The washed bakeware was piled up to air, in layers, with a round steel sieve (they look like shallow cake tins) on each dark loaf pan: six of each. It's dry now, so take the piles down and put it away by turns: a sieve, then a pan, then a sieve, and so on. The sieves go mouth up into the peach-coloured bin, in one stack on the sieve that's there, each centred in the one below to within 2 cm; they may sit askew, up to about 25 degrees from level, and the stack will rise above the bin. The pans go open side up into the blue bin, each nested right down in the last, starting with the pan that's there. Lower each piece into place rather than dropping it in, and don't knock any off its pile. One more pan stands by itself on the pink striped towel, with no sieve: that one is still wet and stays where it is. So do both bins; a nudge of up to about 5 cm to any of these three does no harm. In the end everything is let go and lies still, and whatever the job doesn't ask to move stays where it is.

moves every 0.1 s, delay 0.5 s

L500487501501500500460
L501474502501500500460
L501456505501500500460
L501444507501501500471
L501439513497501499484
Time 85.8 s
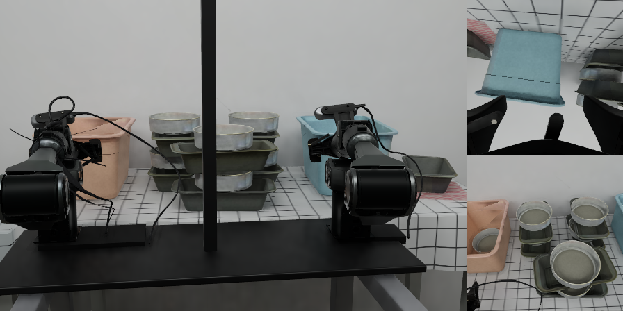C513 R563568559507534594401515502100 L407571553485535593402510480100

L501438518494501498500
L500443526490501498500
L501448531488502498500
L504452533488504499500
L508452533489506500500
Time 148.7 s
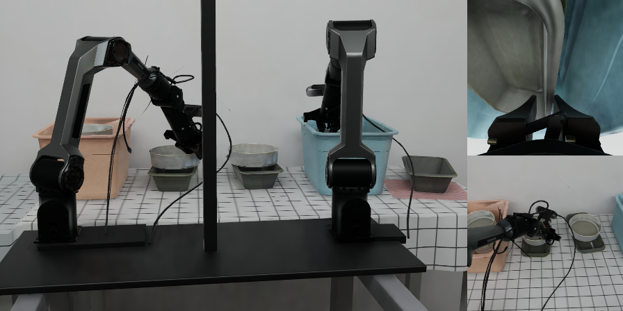C513 R567570624499578562400504494021 L477586618530580551413501550013

R471467489496501504509 L500493498
R460472490495501505500 L500483498500499500496
R452484493494502506500 L499468498502501503496
R450492495493503506500 L498454500505503506496
R448501497493503506500 L495445501509508511496
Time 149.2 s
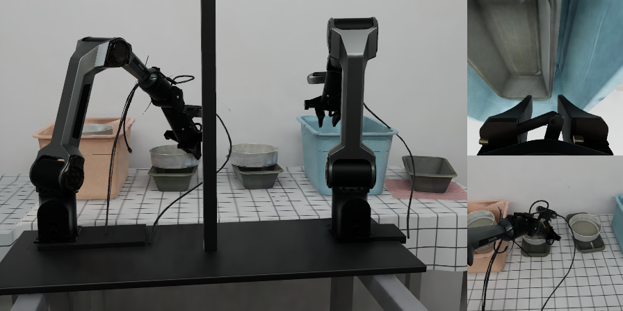C513 R566560622499578562400504494036 L477586619530580551414500550004

R447509499493503505500 L492444501510512514496
R447515500493503505500 L484447501510514517496
R447517501493503504500 L478449501510515519496
R448519502494503504500 L464449502508511517496
R448520502495503503500 L452448504506506513496
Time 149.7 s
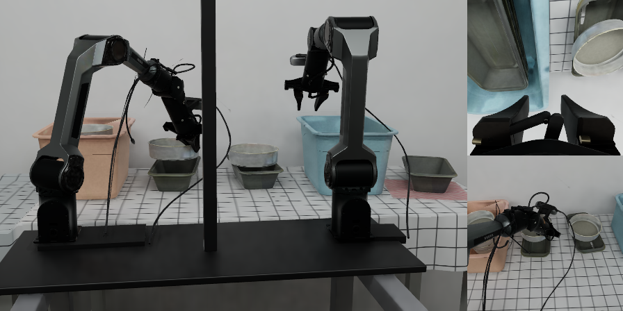C513 R550550620495581559400496497041 L476578619527582551414497551004

R449522502497503503500 L442455505501496503496
R449523502498503502500 L439463503497489495496
R450524503499503503500 L444474501495484488496
R449524504501502503500 L449481499495483486496
R450525505502502503500 L453485499496483485496
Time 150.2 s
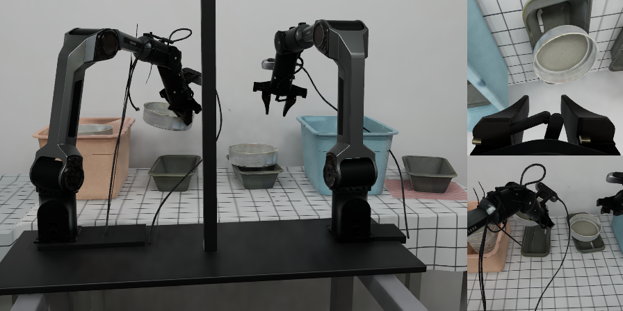C513 R528554620491584553401488502041 L468559619518582554427475563004

R450526505503501503500 L454488498497483485496
R451527506504500504500 L455492498497483485496
R452528506504499504500 L457493498497483485496
R455529506505498503500 L462494497498484486496
R457529505505497503500 L466495497498486487496
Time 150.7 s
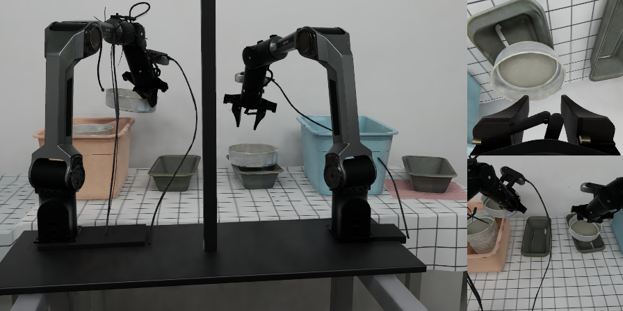C513 R508564621489585551402483507041 L444548621516583553414485549004

R462527504505496503500 L472495497499488489496
R465525504505496502500 L475495497499489490496
R469522504505495502500 L486495497500493494496
R471520503505495502500 L494496497501497497496
R480513501503496501500 L499496497
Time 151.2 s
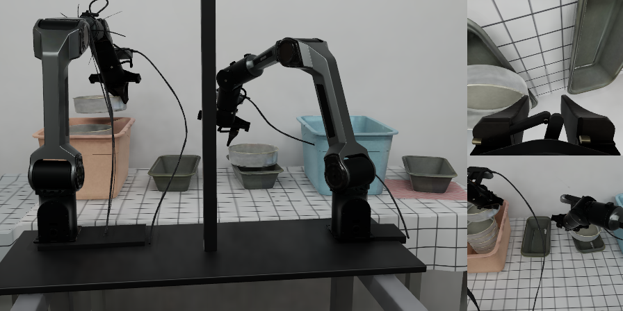C513 R488577623485582555403477507041 L424546620519582554403507524004

R487506499502497500500 L502495497
R492501498 L502495498
R494500498 L502495498
R494501497 L501496499
R494501497 L501497500
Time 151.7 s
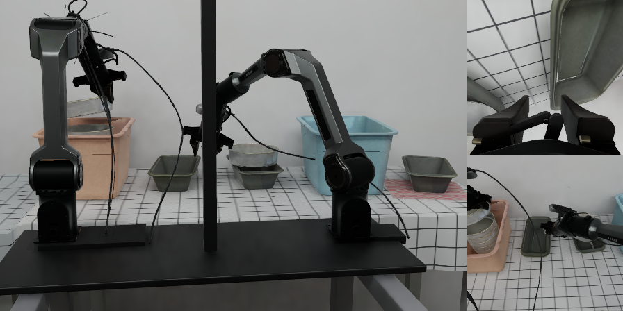C513 R478586624480579558404473503041 L417546620520581555402515514004

R495501498
R498501499
hold
hold
hold
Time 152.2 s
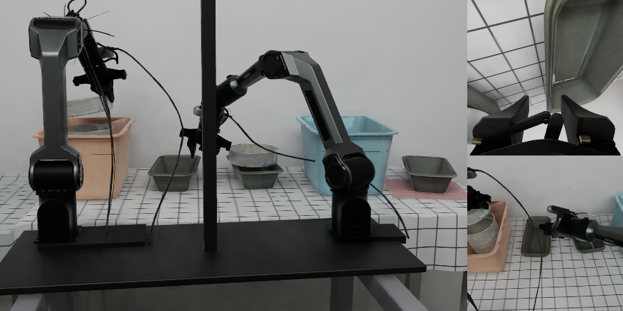C513 R477586624479578559404473501041 L417545619521581556402515515004

R498507501498499500500 L499505500499500498496
R497514503496499500500 L499510500499500496496
R496519504495499500500 L500514500498500494496
R496521504494499500500 L499515500498501494496
R498518505496500500486 L498514501499501495496
R501515505497501500486 L498515501499500495496
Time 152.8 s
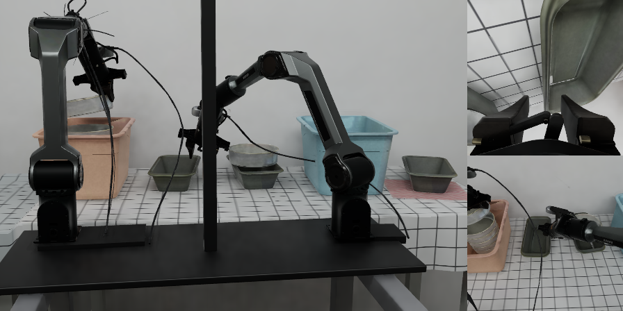C513 R476587624479578559404474500041 L417545619521580556402515514004

R503509504498502500466 L498512502499500497496
R504503503498501501472 L499509502
R504500502499501501488 L499506502
R506503501499501499492 L499506501
R506502501499502500492 L499506501
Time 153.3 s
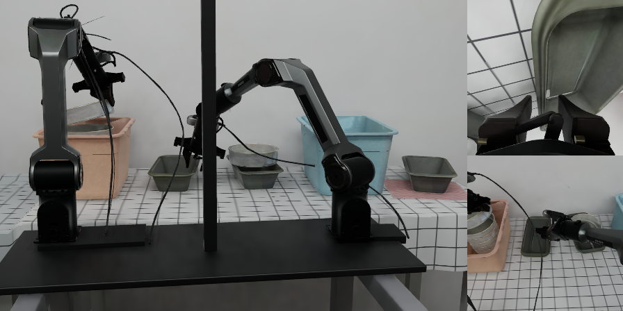C513 R472594625477581554403474498031 L418548619527579556404523514004

R506502500498502500492 L499506501
R505502500 L499505501
R505502500 L499503500
R505502500
R505502500
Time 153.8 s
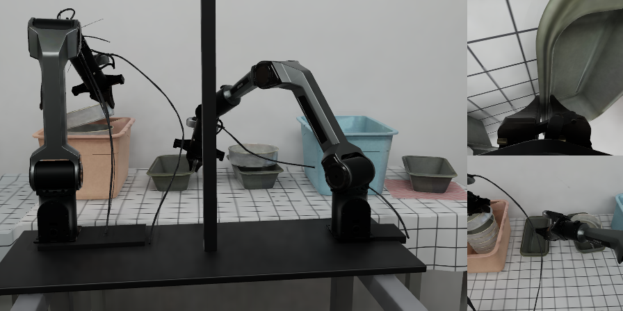C513 R472595625477581554404473498009 L418550619528578556404525514004

R503493500 L500504500
R502484499500500500492 L499509500
R501468499500500501492 L497511501
R499453499501500503492 L495511501
R503436500502499505492 L492510501500500502496
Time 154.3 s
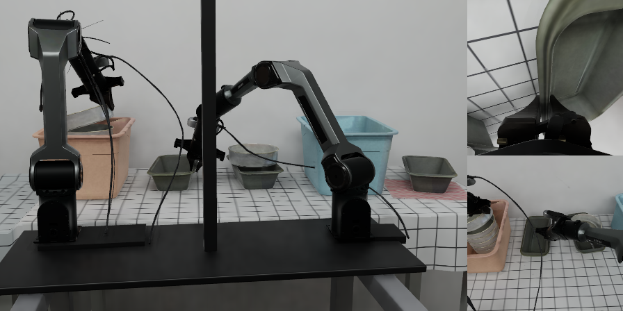C513 R472595626477581554404472500009 L417551619528578555404525514004

R505421501504498506492 L491509501500500504496
R518419502504497505492 L496505501502501509496
R529423501503497504492 L498502500504500514496
R541433501503497502492 L498504500505500517496
R547440501503497501492 L498504500505499517496
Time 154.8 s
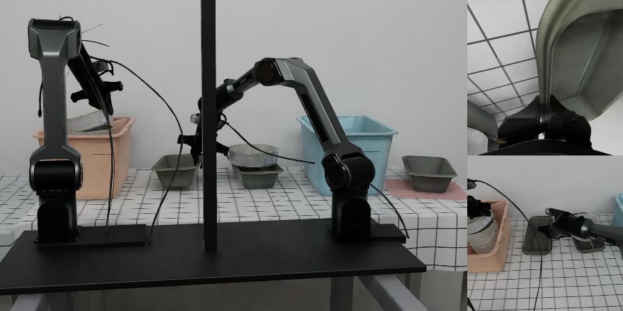C513 R476590624480584550403476502009 L416554619529579555404525514004

R551446501504496500492 L497503501504499514496
R554452500504496500492 L496501502504499510496
R557457499505497499492 L497503501503500508496
R558460499506497499492 L498504500503500507496
R558462499508498498492 L503503499502500506496
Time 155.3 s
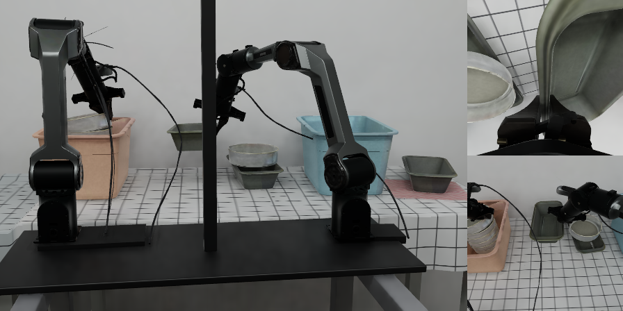C513 R489565624477585548403474501009 L416558619519581556402512515004

R558463500509498497492 L508503498501500505496
R557465500510499497492 L506506499500500503496
R557466500511499496492 L503508499499500501496
R551468500511499496492 L503506499
R546470500511499496492 L503506499
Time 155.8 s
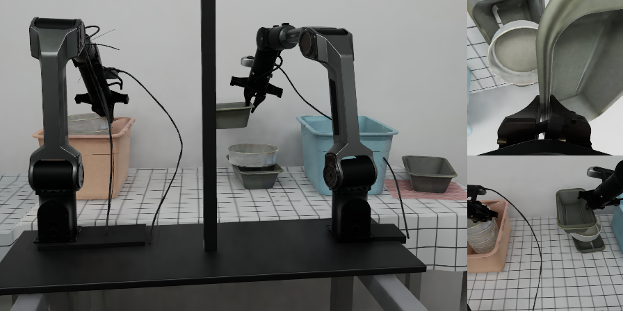C513 R515551625479585549403477498009 L416559619510580559401501515004

R538472500510499497492 L503506499
R533474500510500497492 L503506499
R518479501508500498492 L503505499
R506484502507500499492 L503505499
R498486503506499500492 L503505499
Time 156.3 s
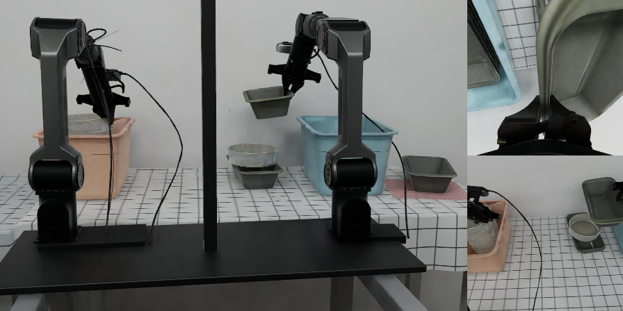C513 R543541626484581557401484495009 L416560619506580559401497514004

R497486504506500501492 L503505499
R497485504506500501492 L503505499
R497485504506500501492 L502504499
R497487504505500501492 L502504499
R498490504504500501492 L502504498
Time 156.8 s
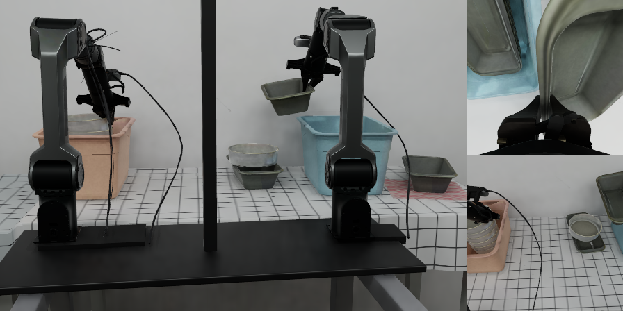C513 R552538625487579560401488495009 L416561619506580559401497514004

R498493503 L502503498
R499495502 L501503498
R499497501 L501503498
R499498501 L501503498
L501503499
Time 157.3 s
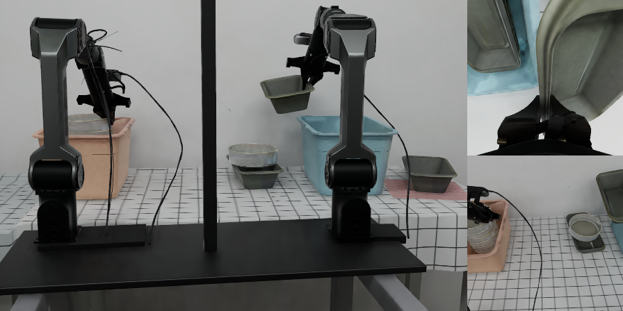C513 R551536626486577562401487494009 L416561620506580560401497515004

L501502498
L501502499
R499502500 L501502499
R499502500 L501502499
R513503497498499497492 L501502499499500500516
